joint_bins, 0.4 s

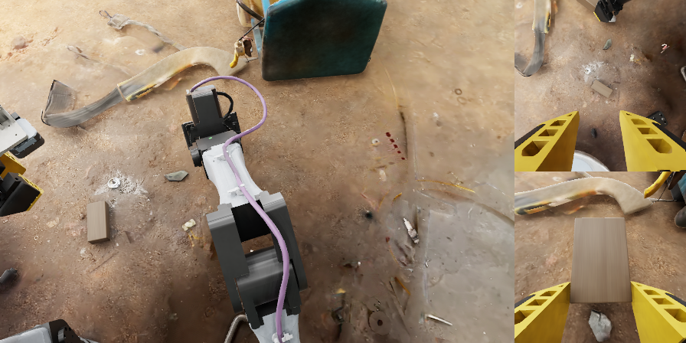R joints 33 137 104 -11 4 1, 526 118 47, 63 33 -70, 50 -87 4, 69. L joints 36 79 85 -86 22 63, 234 302 245, 35 -21 -91, -49 -87 1, 48. Camera 101 -106 744, 43 12 -89, 26 -97 0

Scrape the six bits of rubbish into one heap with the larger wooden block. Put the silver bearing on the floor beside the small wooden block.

128 128 129 127 127 129 77 128 128 128 128 128 128 133
